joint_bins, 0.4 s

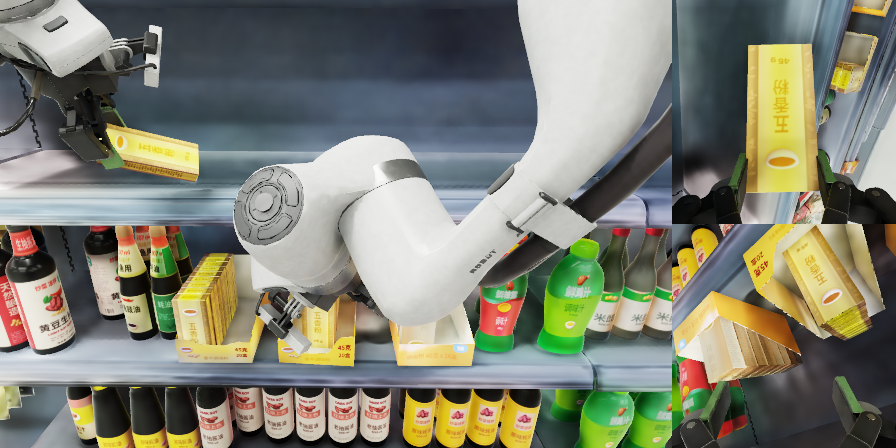R joints 6 14 45 -128 -80 125 -27, 484 4 189, 72 -24 -65, 55 77 33, 86. L joints -26 -43 22 -149 32 143 54, 479 337 414, 62 1 -79, -77 -21 -60, 56. Camera -74 27 520, 93 1 -37, 1 -100 0

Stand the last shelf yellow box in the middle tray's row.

116 95 127 111 162 151 116 255 126 120 109 113 143 131 134 128
